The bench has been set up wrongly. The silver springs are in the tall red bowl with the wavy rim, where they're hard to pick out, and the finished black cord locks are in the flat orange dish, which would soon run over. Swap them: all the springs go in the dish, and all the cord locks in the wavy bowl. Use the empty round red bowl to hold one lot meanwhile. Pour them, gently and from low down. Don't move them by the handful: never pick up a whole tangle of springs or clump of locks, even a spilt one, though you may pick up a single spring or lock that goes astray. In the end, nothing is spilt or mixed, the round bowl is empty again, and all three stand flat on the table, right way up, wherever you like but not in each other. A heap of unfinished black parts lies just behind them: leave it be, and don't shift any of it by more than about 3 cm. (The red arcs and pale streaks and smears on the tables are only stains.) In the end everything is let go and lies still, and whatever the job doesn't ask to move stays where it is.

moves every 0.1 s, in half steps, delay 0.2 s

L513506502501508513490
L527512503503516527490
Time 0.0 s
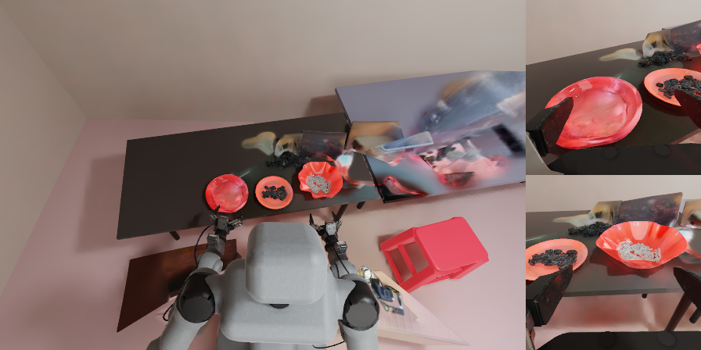C559 R567799380488529595599501513101e582773217 L465798387519528594598502479100e417769231

L535516503503520533483
L537518505501520531488
L535516506501520531483
L534516504503518533488
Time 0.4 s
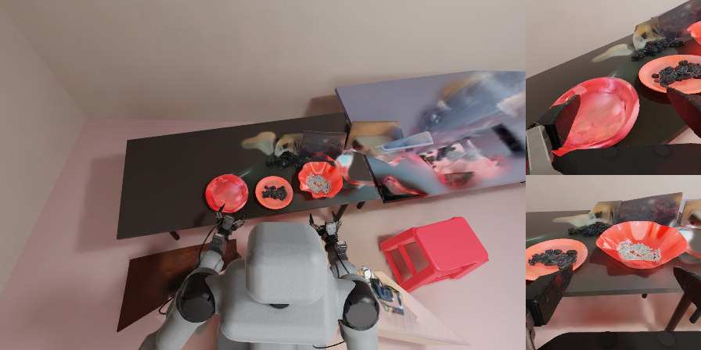C559 R567799380488529595599501513101e582773217 L471801387525531592591525467081e411769237

L535514503503518533483
L537516502501520531488
L537514505501520531483
L535514506503520533488
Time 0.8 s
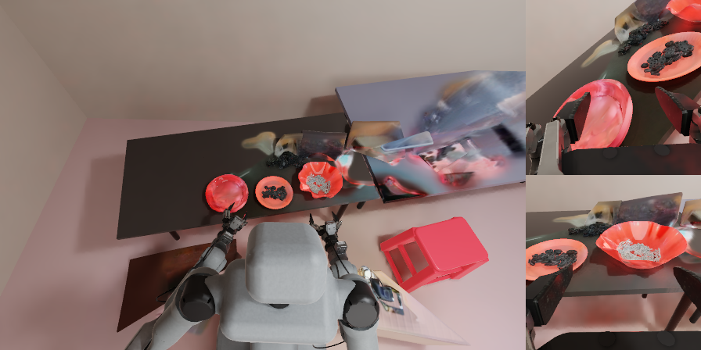C559 R567799380488529595599501513101e582773217 L477804388529535589579544457063e406769244

L537512505504520531483
L535514503504520531488
L535516503501520531483
L534516504501520531488
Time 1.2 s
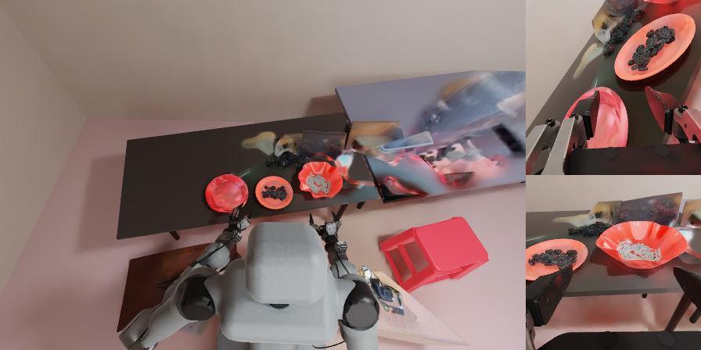C559 R567799380488529595599501513101e582773217 L485808389532542585557563448041e400769256

L535512506503520533483
L534514504503518533488e502512550
L535512506504518531492e506516546
L537514505503518530500
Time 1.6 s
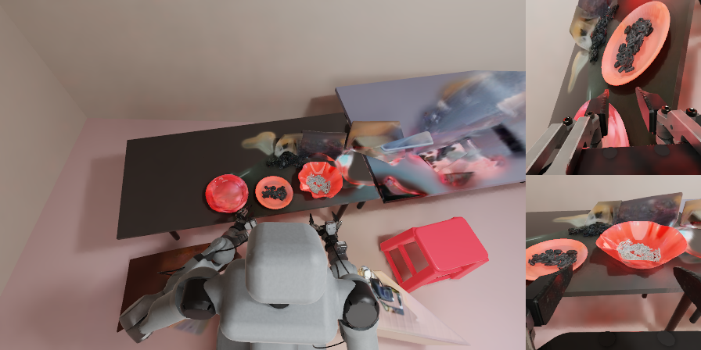C559 R567799380488529595599501513101e582773217 L491811389532548582532576443023e398770267

L537514505501520531500
L535514506503520533500
L531512507504518529500e524522535
L528510504502516523500e532528514
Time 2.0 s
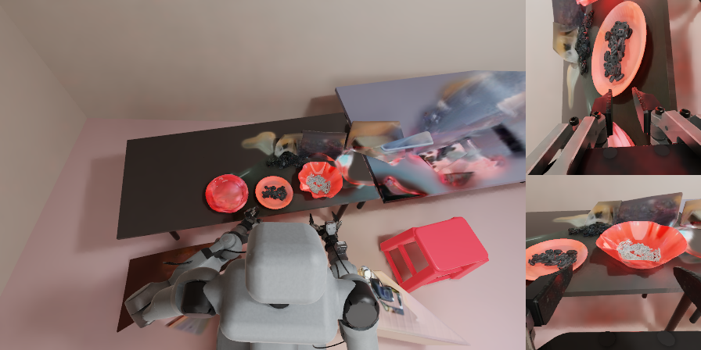C559 R567799380488529595599501513101e582773217 L497814390532553578509581442022e399772276

L521510502499510517500
L510502505501504510500
L511504501502504509500e524520494
L513506502501508513500e532526490
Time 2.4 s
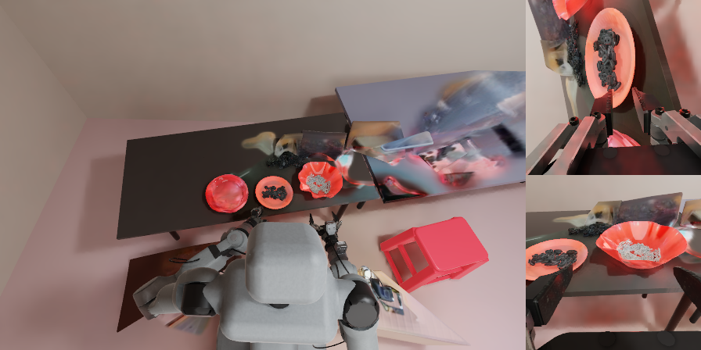C559 R567799380488529595599501513101e582773217 L501815391531557576493581442022e403776281

L514510501499506511500
L511504506502506511500
L514506501499508511500
L510502502501504507500e526518490
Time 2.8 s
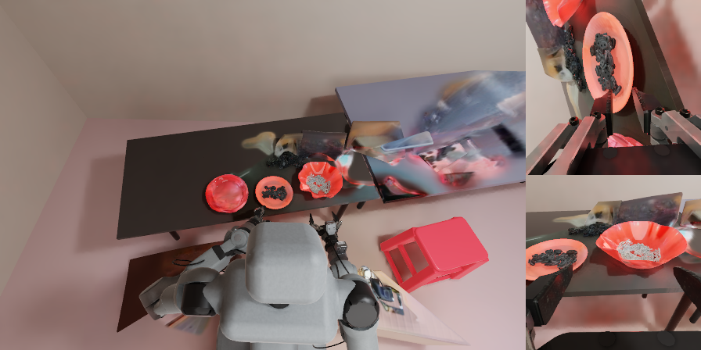C559 R567799380488529595599501513101e582773217 L504817391529559575481581444022e408779281

L504500502e525520480
L500506497
L496502501
hold
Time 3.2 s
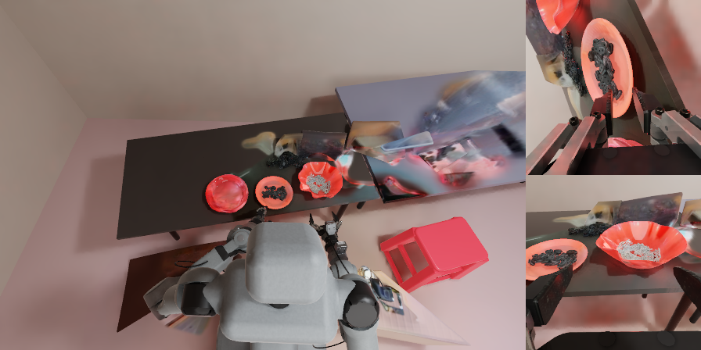C559 R567799380488529595599501513101e582773217 L505817391529559575479581445022e410781281

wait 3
L507524510
L510546520
L508538515e535522485
L506530516e538524482
